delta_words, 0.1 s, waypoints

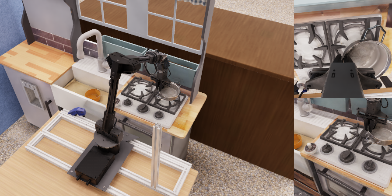R 66 831 919, 1 100 -1, 84 -1 -54, 8. Camera 905, 1 70 71, 100 -1 0

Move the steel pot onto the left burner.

R left 45 up 1 away 28 ccw 2 close 8
